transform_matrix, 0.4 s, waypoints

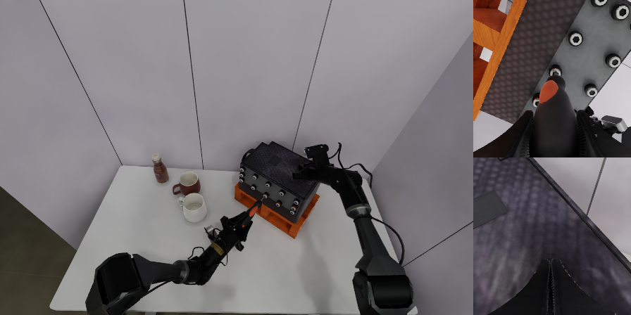R 492 -209 265, 71 30 -64, 39 -92 -1, 0. L 328 -22 171, 79 -61 4, 27 41 87, 32. Camera -66 8 901, 68 2 -74, 6 -100 3
right matrix: 0.590 0.387 0.708 0.492 0.240 -0.922 0.304 -0.209 0.771 -0.010 -0.637 0.265; gripper: 0.000
left matrix: 0.547 0.268 0.793 0.328 0.679 0.411 -0.608 -0.022 -0.489 0.871 0.043 0.171; gripper: 0.032

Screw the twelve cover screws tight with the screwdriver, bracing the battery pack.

right matrix: 0.608 0.393 0.690 0.491 0.250 -0.919 0.304 -0.209 0.754 -0.012 -0.657 0.257
left matrix: 0.550 0.254 0.795 0.331 0.694 0.391 -0.605 -0.025 -0.465 0.885 0.039 0.172; gripper: 0.000
